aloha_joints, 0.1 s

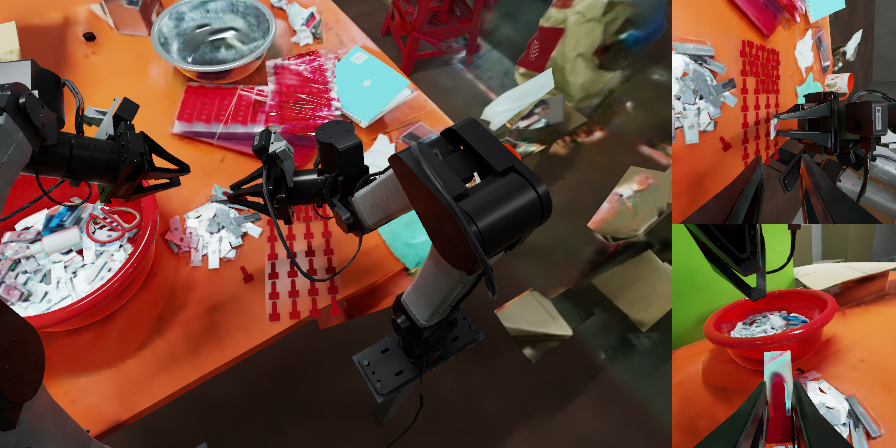R joints 3 86 23 50 -58 -4, 320 -73 155, 48 87 -12, 86 -49 -13, 19. L joints -16 107 99 -68 47 -8, 345 1 220, -4 -76 -65, -23 -63 74, 29. Camera -117 -1 706, 47 -27 -84, -49 -87 1
[-0.280, 1.862, 1.735, -1.184, 0.826, -0.145, 0.29, 0.044, 1.503, 0.408, 0.865, -1.017, -0.066, 0.20]

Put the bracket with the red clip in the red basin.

[-0.291, 1.854, 1.722, -1.196, 0.856, -0.118, 0.30, 0.042, 1.483, 0.429, 0.926, -1.056, -0.045, 0.00]
